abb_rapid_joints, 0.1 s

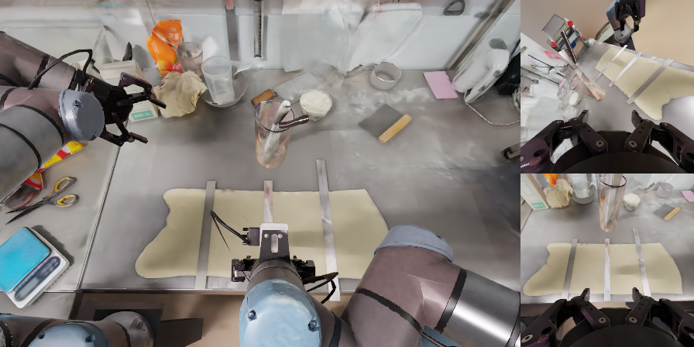R joints 143 -113 135 -124 -107 -127, 164 -22 179, 35 -3 -94, -2 -100 2, 87. L joints 85 -92 117 -121 -134 -48, 460 242 251, 5 -69 -72, -65 53 -55, 87. Camera 74 5 753, 46 -1 -89, 0 -100 1
T_ROB_R: MoveAbsJ [142.5,-113.4,135.5,-123.7,-107.3,-127.3], vmax, fine, tool0;
T_ROB_R: g_MoveTo 87.1;
T_ROB_L: MoveAbsJ [85.4,-92.4,116.5,-121.4,-133.8,-47.8], vmax, fine, tool0;
T_ROB_L: g_MoveTo 87.0;

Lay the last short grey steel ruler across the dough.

T_ROB_R: MoveAbsJ [140.5,-116.2,133.7,-118.9,-105.1,-128.9], vmax, fine, tool0;
T_ROB_R: g_MoveTo 87.6;
T_ROB_L: g_MoveTo 87.6;
